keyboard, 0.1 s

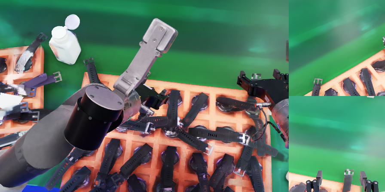R 267 616 286, -3 59 80, 100 -2 5, 71. L 20 610 253, 36 77 52, 82 0 -57, 46. Camera 769, 0 93 36, 100 0 0

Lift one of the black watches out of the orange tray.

L> d12 f3 s7 x1
